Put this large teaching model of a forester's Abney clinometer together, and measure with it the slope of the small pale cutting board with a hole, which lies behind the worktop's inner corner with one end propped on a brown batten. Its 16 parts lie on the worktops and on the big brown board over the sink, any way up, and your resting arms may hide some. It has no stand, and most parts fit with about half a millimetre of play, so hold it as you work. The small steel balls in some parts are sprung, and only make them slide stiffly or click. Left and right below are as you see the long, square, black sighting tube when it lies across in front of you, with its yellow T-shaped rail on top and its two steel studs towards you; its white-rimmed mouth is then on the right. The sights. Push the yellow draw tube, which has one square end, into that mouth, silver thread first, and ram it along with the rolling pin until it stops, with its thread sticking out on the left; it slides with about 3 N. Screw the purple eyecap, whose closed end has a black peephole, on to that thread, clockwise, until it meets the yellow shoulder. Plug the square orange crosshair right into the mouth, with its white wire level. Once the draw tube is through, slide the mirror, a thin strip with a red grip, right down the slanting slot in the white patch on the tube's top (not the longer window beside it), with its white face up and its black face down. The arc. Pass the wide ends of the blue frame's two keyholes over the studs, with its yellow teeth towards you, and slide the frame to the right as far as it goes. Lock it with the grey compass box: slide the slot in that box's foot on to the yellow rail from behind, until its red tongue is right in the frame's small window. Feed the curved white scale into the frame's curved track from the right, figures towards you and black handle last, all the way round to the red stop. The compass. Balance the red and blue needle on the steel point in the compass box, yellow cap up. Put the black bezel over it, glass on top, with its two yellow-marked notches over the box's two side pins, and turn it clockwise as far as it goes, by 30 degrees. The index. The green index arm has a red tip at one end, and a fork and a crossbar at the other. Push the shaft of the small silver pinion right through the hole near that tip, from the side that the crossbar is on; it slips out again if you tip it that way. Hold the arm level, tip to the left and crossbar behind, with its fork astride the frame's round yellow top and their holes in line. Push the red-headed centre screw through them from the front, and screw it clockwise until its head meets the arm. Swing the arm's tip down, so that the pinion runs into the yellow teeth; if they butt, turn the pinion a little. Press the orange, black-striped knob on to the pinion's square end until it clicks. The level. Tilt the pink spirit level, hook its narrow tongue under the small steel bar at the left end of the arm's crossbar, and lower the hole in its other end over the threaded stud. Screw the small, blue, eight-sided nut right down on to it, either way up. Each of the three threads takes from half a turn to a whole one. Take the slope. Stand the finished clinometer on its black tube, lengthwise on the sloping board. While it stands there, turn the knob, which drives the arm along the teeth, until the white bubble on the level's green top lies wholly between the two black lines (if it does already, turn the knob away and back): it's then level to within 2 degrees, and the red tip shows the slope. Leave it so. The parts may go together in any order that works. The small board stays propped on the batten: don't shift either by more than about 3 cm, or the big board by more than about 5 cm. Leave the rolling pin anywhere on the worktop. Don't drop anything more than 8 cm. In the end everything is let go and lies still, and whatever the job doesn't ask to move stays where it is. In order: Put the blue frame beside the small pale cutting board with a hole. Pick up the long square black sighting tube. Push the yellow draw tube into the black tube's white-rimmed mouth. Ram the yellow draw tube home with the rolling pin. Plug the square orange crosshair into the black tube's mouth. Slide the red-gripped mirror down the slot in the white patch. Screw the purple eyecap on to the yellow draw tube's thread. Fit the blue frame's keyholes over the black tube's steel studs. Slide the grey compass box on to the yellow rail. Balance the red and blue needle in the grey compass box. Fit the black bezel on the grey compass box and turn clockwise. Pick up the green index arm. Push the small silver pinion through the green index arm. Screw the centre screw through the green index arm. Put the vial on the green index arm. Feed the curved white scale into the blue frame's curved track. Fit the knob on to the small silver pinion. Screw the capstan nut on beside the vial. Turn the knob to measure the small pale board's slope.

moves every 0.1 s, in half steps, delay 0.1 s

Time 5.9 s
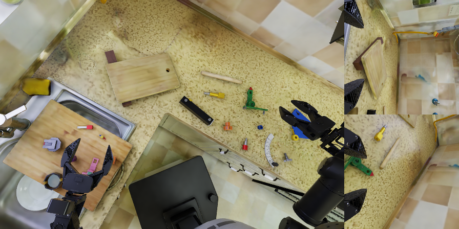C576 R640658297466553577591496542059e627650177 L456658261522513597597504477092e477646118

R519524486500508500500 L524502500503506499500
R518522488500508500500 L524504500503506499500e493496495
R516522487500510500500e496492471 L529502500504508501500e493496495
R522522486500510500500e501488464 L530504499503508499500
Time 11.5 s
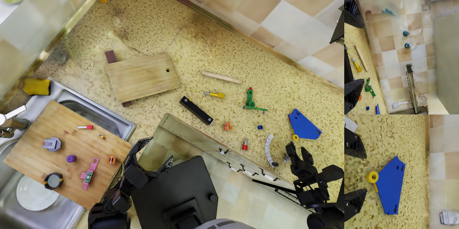C576 R677691256537552577590501456059e650603138 L516655255569485571572519434092e478650126

R505504493500504500500e519486511 L508502498501502498500
R506504492e524484514 L508500498
R500508490497502501500 L510500500
R501506491 L508498498
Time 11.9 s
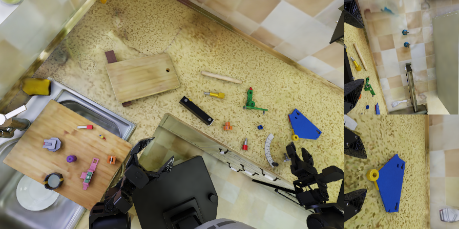C576 R678691255539552576589501454059e653602140 L517655255570484570572520433092e478650127

R501502496 L506498499
R501502498
Re507496505
hold
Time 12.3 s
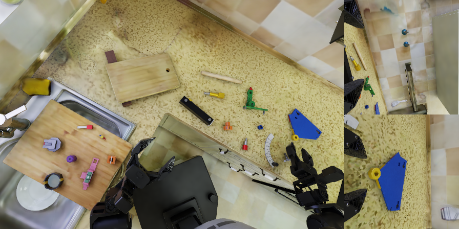C576 R678692255539552576588501453059e653601140 L517655255570484570572520433092e478650127

hold
hold
hold
R505506506500500500492
R509510516500500500492
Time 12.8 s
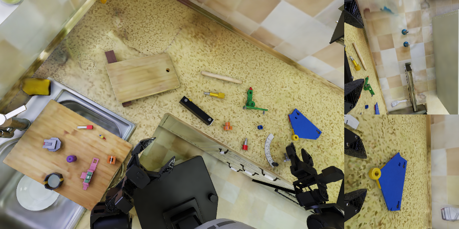C576 R679692254539553575588501453058e653601141 L518655255570484570572520433092e478650127

R507510522500500500493
R505508521
R509506518
R509506516
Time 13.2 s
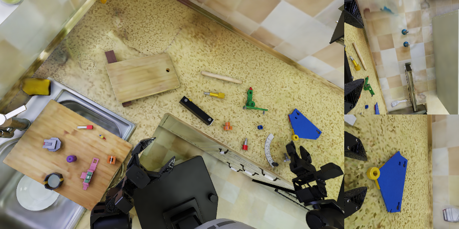C576 R680694257539553575588501453051e655604143 L518655255570484570572520433092e478650127

R506506516
R504506515
R504506515
R504504515
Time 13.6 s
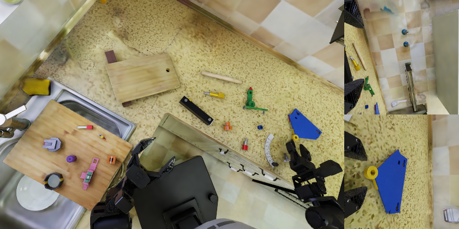C576 R682696259540553575588501453051e655605145 L518655255570484570572519433092e478650127

R504504512501500503500
R504502512
R502500508
R500500510
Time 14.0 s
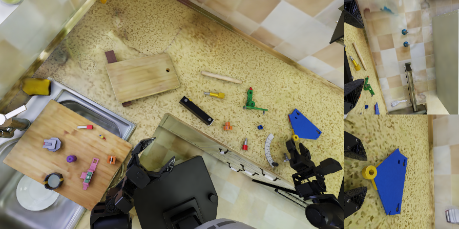C576 R682697261539553575588502453051e656607146 L518655255570484570572519433092e478650127

R502502508
R503502509
R502502508
R502502511
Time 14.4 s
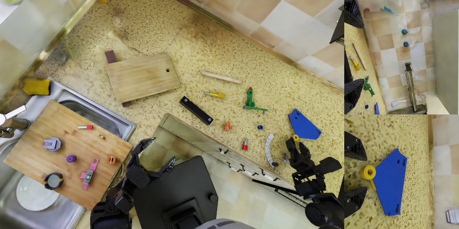C576 R683698262539553575588502453051e656607147 L518655255570484570572519433092e478650127

R502502511
R502502511
R502502508
R502502508
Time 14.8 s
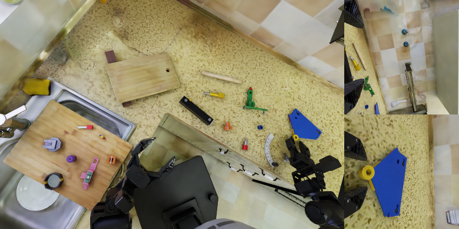C576 R684698263539553575588502453051e657608148 L518655255570484570572519433092e478650127

R500502510
R500502510
R500502507500498500460
R499500504500498500460
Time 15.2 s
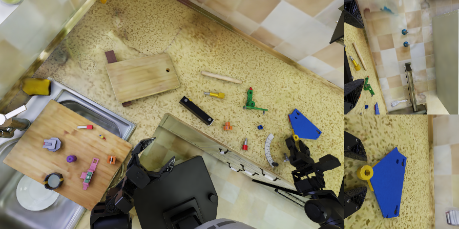C576 R684699264539553575588502453047e657609148 L518655255570484570572519433092e478650127

R498500503500500500460
R498498503500500500470
R501498503500500500470
R499500502502500501470
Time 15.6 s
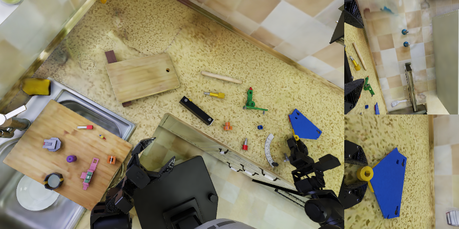C576 R684699264539553575588501453031e657609149 L518655255570484570572519433092e478650127

hold
hold
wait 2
R502488501493500507490
R503476502485498514490
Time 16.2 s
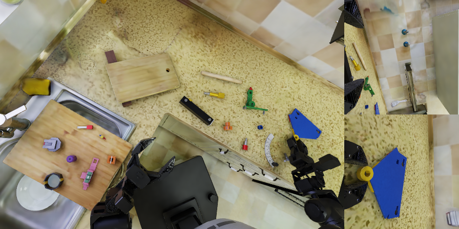C576 R684699264538554575588503453031e658608149 L518655255570484570572519433092e478650127

R503478502487498508490
R505476503488498506490
R502474504484500513490
R507464507483498515490
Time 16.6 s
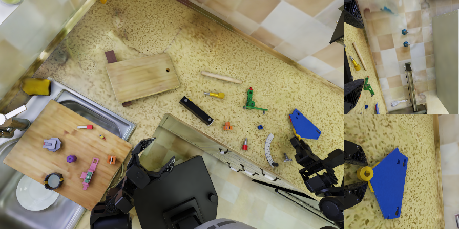C576 R684696264533565569588506452031e662600151 L518655255570484570572519433092e478650127

R507474507490498508490
R509476508490498508490
R505476506485500514490
R511464512485498514490
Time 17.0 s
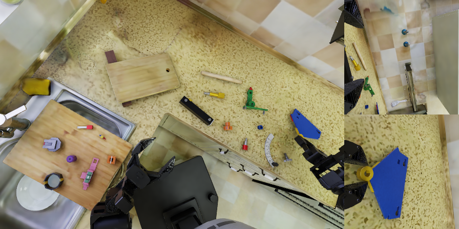C576 R684692265526575561587509452031e667592155 L518655255570484570572519433092e478650127

R513466514483498515490
R517468514483500515490
R519466518484500513490e520474541 Le491498503
R519468515484498513490 Le491498503
